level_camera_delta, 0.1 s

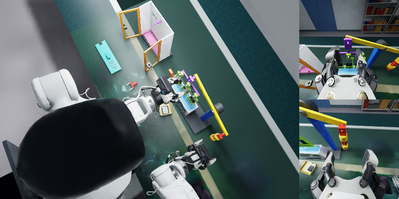R 257 1001 14, 80 34 49, 52 0 -86, 90. L 143 905 283, 87 0 50, 50 0 -87, 45. Camera 1213, 0 97 23, 100 0 0

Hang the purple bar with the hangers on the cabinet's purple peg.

R500500500 L513499508500500500501
